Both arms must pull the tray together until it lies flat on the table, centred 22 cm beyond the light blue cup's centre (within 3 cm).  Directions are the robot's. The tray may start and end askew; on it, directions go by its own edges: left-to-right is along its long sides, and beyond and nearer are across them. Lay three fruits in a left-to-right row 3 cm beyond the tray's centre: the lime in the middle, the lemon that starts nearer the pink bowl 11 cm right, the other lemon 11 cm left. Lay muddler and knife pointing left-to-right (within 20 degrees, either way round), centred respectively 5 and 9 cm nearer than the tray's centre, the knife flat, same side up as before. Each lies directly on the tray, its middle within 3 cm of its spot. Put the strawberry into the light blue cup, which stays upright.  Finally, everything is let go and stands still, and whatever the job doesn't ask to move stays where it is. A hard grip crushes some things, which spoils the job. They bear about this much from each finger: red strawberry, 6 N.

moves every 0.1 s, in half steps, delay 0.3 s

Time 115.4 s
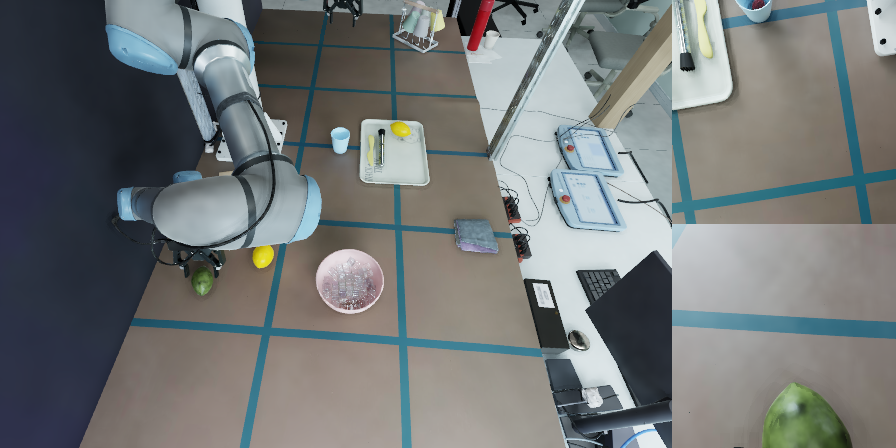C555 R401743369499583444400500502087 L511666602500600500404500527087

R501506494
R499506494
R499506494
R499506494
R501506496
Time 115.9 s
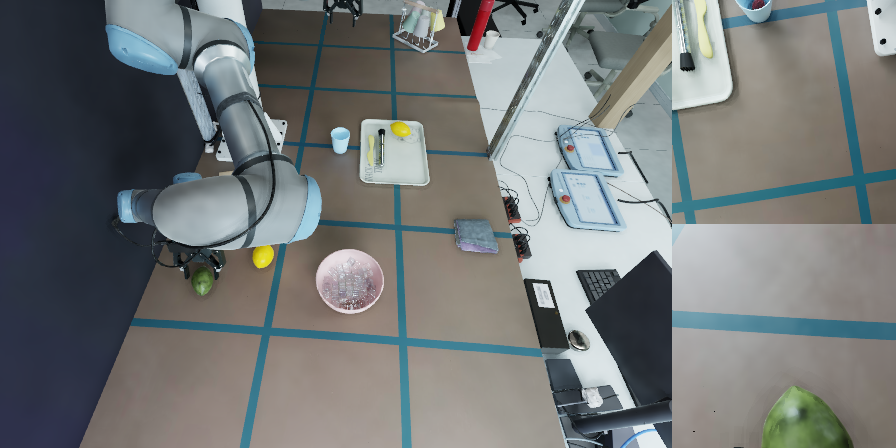C555 R401744368499583444400500502087 L511666602500600500404500527087

R501504496
R502504498
hold
hold
hold
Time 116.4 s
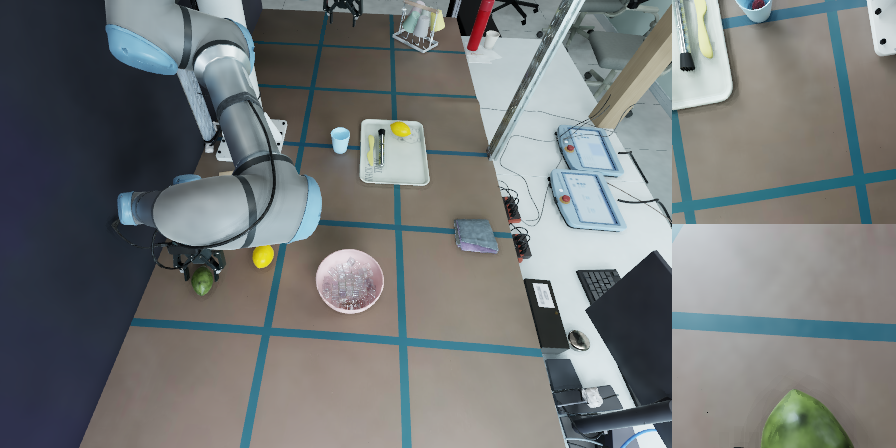C555 R401745367499583444400500502087 L511666602500600500404500527087

hold
R500500500500500500460
R498500500500500500460
R498500500500500500460
hold
R498500500500500502460
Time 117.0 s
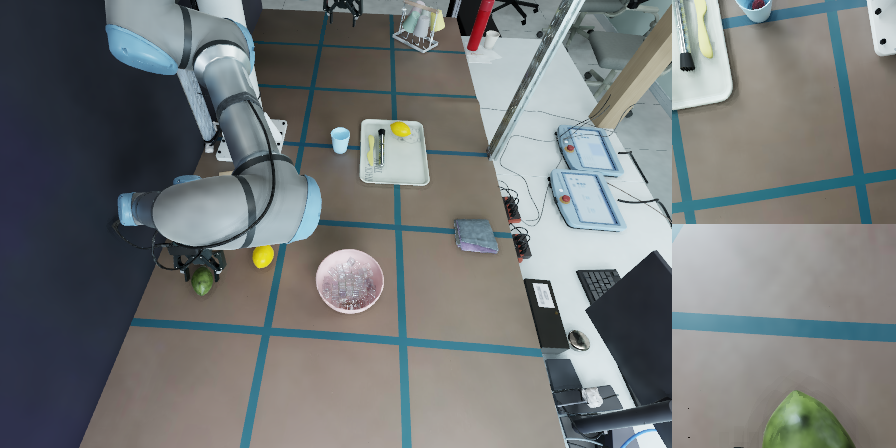C555 R402745366499583444400500502087 L511666602500600500404500527087

R498500500500500502460
R498500500500500502460
R500500500500500500460
R500500500500500500460
hold
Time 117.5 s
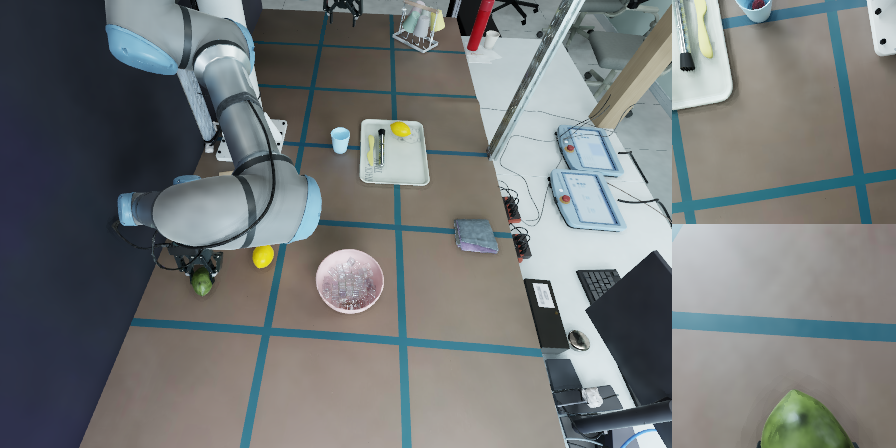C555 R402745366499583444400500502057 L511666602500600500404500527087

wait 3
R502478500
R502456500
R526426513500500502490
R552402526499500504490
R584390544499500508490
R610386557499500510490
R627386567501500512490
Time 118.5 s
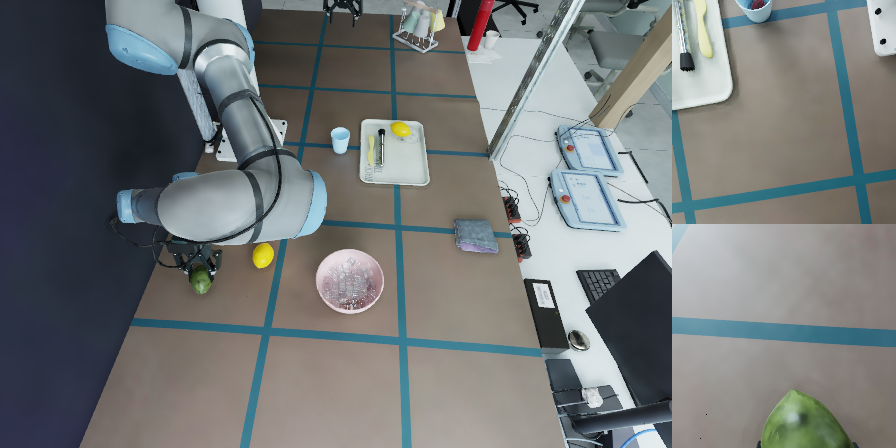C555 R402741367499583444400500502057 L511666602500600500404500527087

R601414552501500510490
R608414555501500510490
R612414557501500510490
R623406565501500512490
R634400572502500514490
